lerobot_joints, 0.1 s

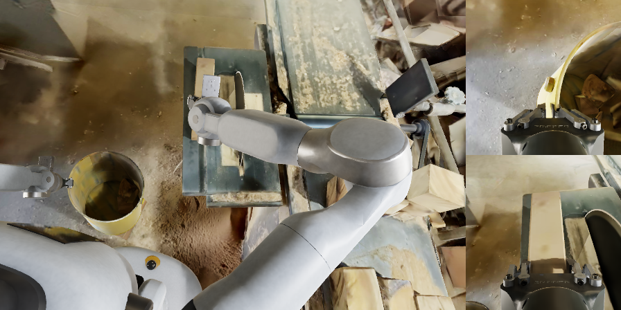R joints -149 -63 82 99 128 0 37, 596 -41 74, 62 23 -75, 29 -96 -5, 54. L joints 47 -48 61 -48 -114 1 -13, 305 413 -406, 26 8 -96, 35 -94 2, 10. Camera 76 -183 884, 42 0 -91, 29 -95 13
{"right_j1.pos": -149.4, "right_j2.pos": -63.1, "right_j3.pos": 81.9, "right_j4.pos": 98.8, "right_j5.pos": 128.4, "right_j6.pos": 0.0, "right_j7.pos": 37.4, "right_grip.pos": 53, "left_j1.pos": 46.6, "left_j2.pos": -48.1, "left_j3.pos": 61.4, "left_j4.pos": -48.1, "left_j5.pos": -113.9, "left_j6.pos": 1.2, "left_j7.pos": -13.1, "left_grip.pos": 10}

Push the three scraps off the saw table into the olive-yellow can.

{"right_j1.pos": -149.4, "right_j2.pos": -63.1, "right_j3.pos": 81.9, "right_j4.pos": 98.8, "right_j5.pos": 128.4, "right_j6.pos": 0.0, "right_j7.pos": 37.4, "right_grip.pos": 25, "left_j1.pos": 48.7, "left_j2.pos": -48.7, "left_j3.pos": 59.5, "left_j4.pos": -46.2, "left_j5.pos": -111.9, "left_j6.pos": 2.2, "left_j7.pos": -12.4, "left_grip.pos": 0}
